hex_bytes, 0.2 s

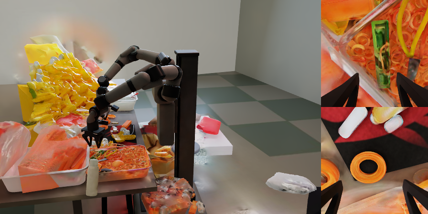R -373 771 1860, 0 100 -1, -18 -1 -98, 77. L -333 718 1408, 0 100 0, 92 0 -40, 48. Base. Camera 833, 0 34 94, 100 0 0

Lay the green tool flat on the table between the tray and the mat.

80080080080080080024F7DC80E8318008017C8795800800800
